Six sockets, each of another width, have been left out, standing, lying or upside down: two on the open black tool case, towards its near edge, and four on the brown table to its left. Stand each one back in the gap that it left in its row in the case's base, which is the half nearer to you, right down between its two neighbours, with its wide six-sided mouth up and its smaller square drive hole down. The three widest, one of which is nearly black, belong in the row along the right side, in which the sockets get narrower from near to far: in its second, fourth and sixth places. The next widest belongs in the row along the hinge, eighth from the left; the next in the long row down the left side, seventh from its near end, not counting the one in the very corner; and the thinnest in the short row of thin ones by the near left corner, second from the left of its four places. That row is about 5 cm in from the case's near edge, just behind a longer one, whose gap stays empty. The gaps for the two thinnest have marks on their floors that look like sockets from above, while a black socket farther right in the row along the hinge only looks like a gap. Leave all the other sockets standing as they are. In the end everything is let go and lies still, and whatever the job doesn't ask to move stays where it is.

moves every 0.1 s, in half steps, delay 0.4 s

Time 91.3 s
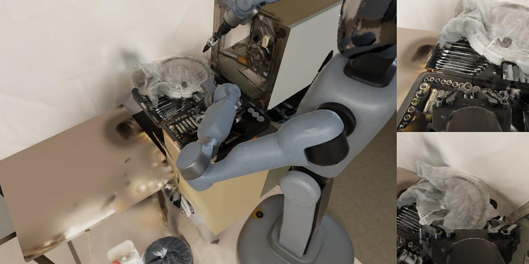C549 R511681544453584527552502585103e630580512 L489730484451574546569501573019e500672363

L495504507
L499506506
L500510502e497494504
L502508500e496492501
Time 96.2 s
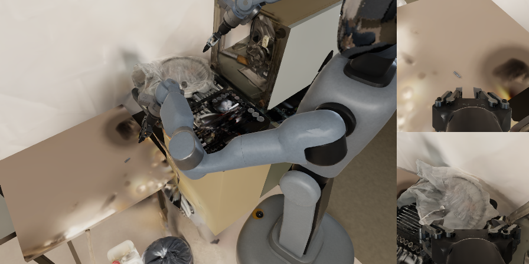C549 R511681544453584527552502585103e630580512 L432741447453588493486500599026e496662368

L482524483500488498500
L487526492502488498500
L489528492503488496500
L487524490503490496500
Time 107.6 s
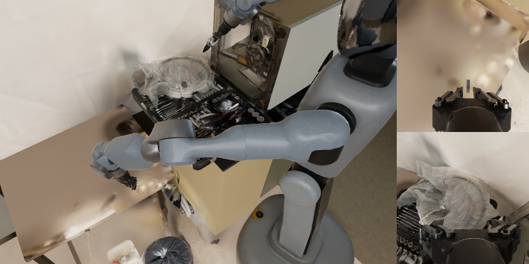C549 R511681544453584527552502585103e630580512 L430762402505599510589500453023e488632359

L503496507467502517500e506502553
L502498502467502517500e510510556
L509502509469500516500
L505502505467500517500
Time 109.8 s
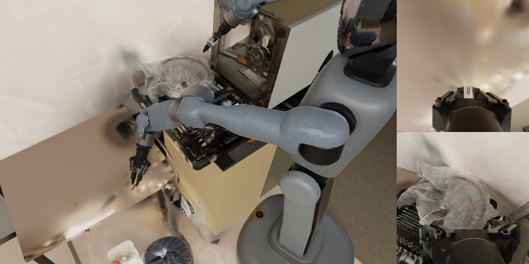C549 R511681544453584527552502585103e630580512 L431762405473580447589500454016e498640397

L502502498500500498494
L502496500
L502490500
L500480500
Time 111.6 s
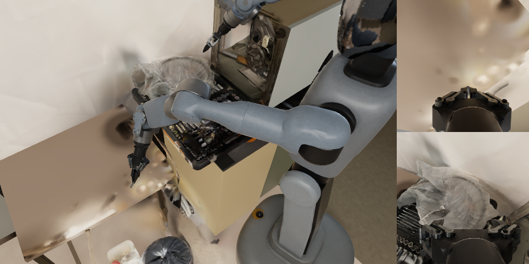C549 R511681544453584527552502585103e630580512 L431753404476586454588500453006e494626387

L575446529535506479494
L575450529535506479494e507450408
L579460530533506481494e510466417
L571466527529506482494
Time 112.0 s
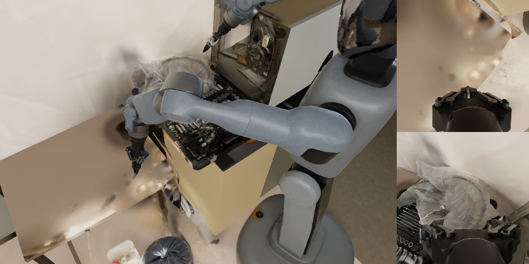C549 R511681544453584527552502585103e630580512 L440739407487596477587500451006e491609368

L556480520520504487494
L553480522522504487494
L565480528529504484494
L552484520522502487494
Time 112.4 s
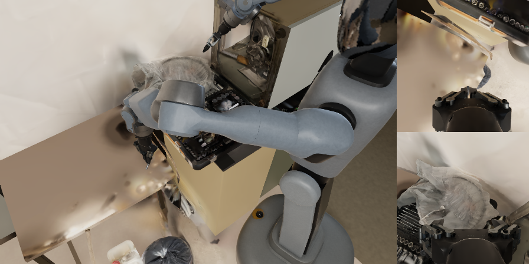C549 R511681544453584527552502585103e630580512 L454731413500600500586500448006e492602350

L555486522520504487494
L564484530527506484494
L552490520522504487494e508528447
L554492520520502487494e507534451
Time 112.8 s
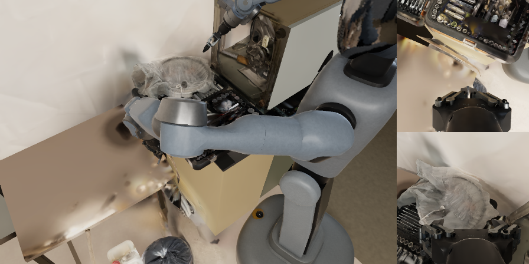C549 R511681544453584527552502585103e630580512 L465728416510598515585500447006e494603338

L567492526525504483494
L558496519520504485494
L558498519520504485494
L565498528527504484494
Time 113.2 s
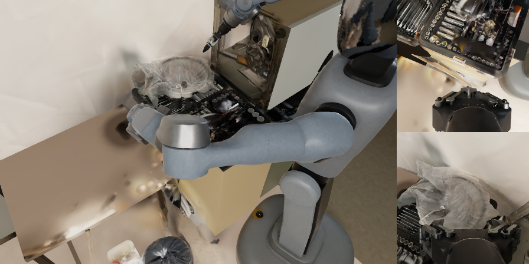C549 R511681544453584527552502585103e630580512 L475725421519593530583501445006e495607329

L556502518520502487494
L554504516518502486494
L555500522522504485494
L554508516520504485494e502538484
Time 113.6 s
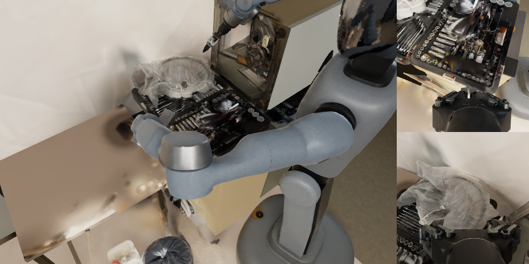C549 R511681544453584527552502585103e630580512 L487724426530584545582501442006e496612323

L531506509511502492494e502528488
L523506509509502493494
L525504512511502494494
L525510508509500493494
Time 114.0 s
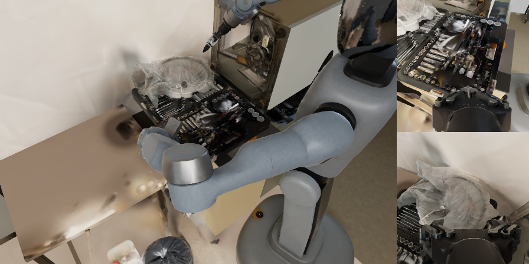C549 R511681544453584527552502585103e630580512 L498725429539574555581501441006e497617319

L519506507507500493494
L515504506507502495494
L511504506505502497494
L509504505505500497494
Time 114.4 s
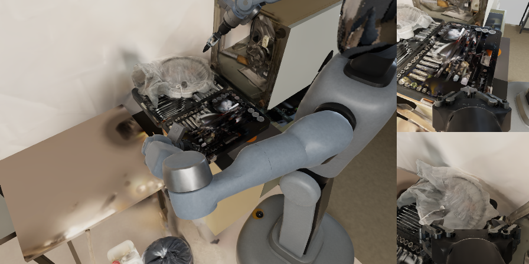C549 R511681544453584527552502585103e630580512 L502727431543568559580501440006e497621318

L509502507507500497494
L509504505505500497494
L507502505505500497494
L503500505
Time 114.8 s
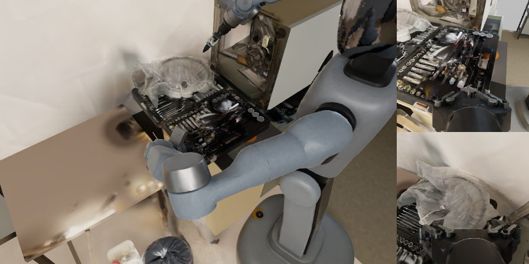C549 R511681544453584527552502585103e630580512 L506727431546564561580501439006e497622319

hold
L497498504
L497498504
hold
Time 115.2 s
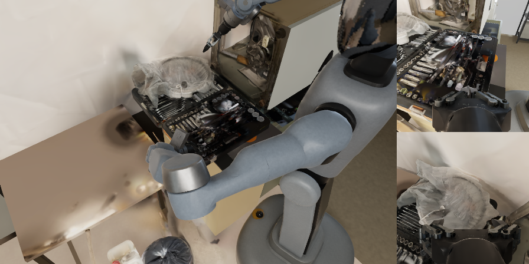C549 R511681544453584527552502585103e630580512 L507728432547562563579501439006e496623319

hold
hold
hold
L500508500
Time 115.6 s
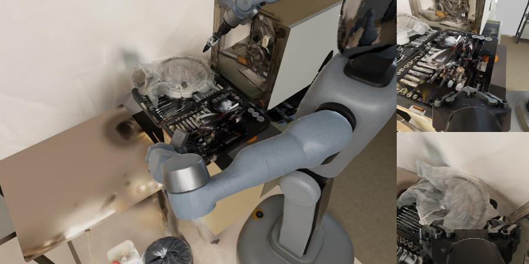C549 R511681544453584527552502585103e630580512 L507728432547562563580501439006e496624320

L500516500
L500520498
L498520498
L498514498
L500512498
L500514498
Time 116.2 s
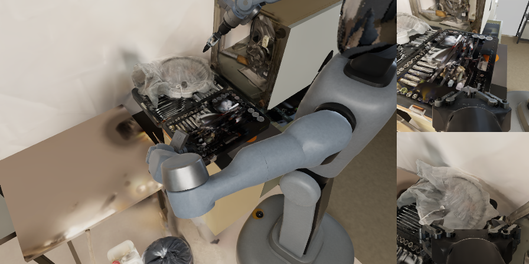C549 R511681544453584527552502585103e630580512 L507730433547561563580501439006e496624321

L500514498
L501514496
L501514496
L501516496
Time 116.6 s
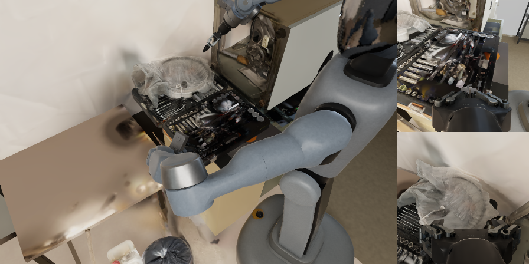C549 R511681544453584527552502585103e630580512 L507732433547561564580501440006e495625322

L500512498
L500506498
hold
hold
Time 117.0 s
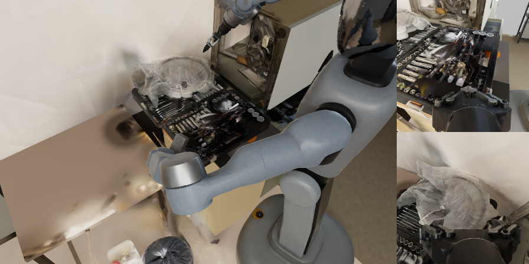C549 R511681544453584527552502585103e630580512 L507734433547561564580501440006e495626323

hold
hold
L500502498498500500514
L500502498498500500509
L500500498500500500507
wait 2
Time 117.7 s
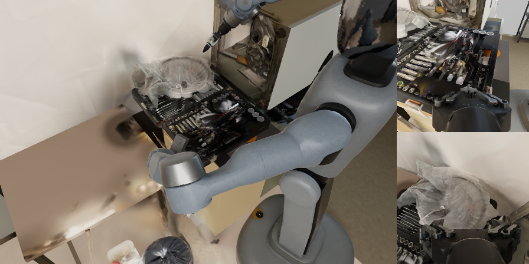C549 R511681544453584527552502585103e630580512 L507735433547561563580501439007e494626324

hold
L500488498
L500476500
L491458491
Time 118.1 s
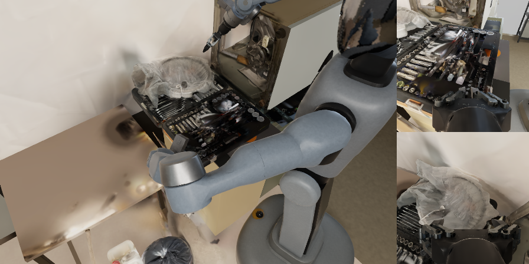C549 R511681544453584527552502585103e630580512 L507735433547561563580501440013e494626323

L485444480
L467444463
L463452452
L466468459e527506453
L472478474e519510466
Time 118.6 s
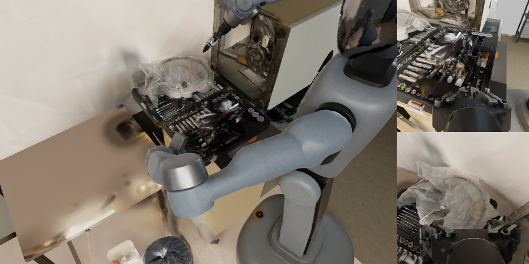C549 R511681544453584527552502585103e630580512 L505729430547562563580501440014e497624319

L482484483
L484488486
L486490488
L489490494
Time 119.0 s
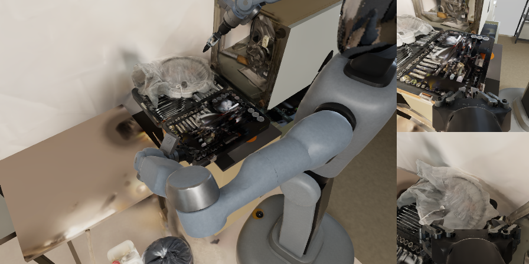C549 R511681544453584527552502585103e630580512 L499721421547562563579501439014e501623310

L491490495
L491490495
L489490494
L489490494
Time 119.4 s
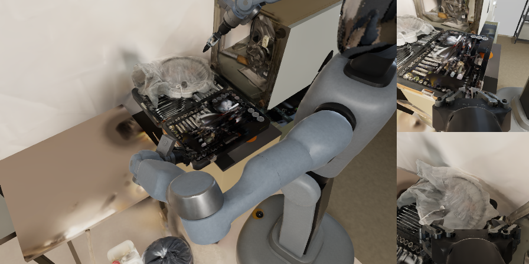C549 R511681544453584527552502585103e630580512 L497720418547562563580500440014e503624308

L490490497
L494492499
L496494501
L497496504
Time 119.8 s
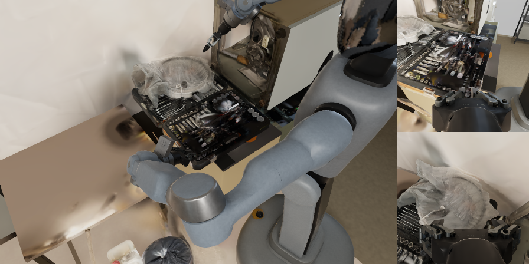C549 R511681544453584527552502585103e630580512 L496719417548562563580500439014e504624307

L497496504
L497496504
L497496504
L498498502
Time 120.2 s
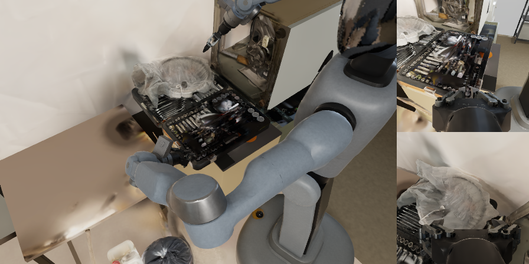C549 R511681544453584527552502585103e630580512 L496719416547562563580500440014e504624306

hold
hold
hold
hold
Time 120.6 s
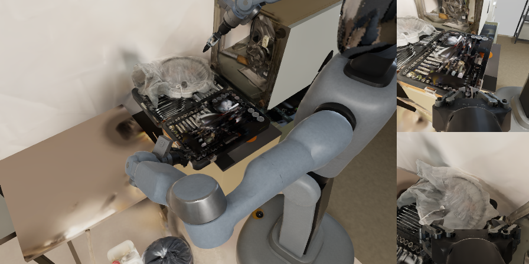C549 R511681544453584527552502585103e630580512 L496718416547562563580501440014e504624306

hold
hold
hold
hold
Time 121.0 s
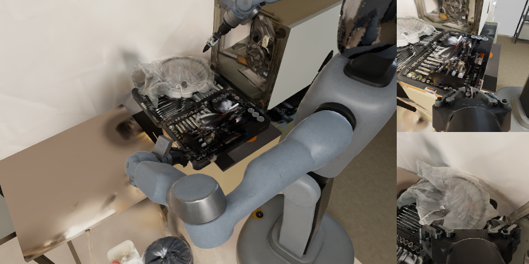C549 R511681544453584527552502585103e630580512 L495718416547562563580501440014e504624306

hold
hold
hold
hold
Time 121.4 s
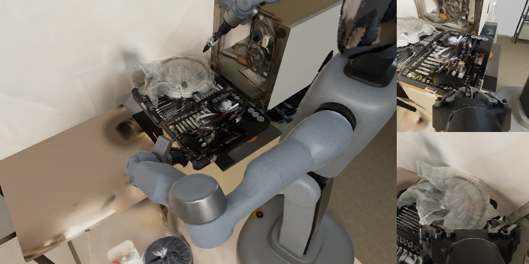C549 R511681544453584527552502585103e630580512 L495718416547562563580501440014e504624306

done
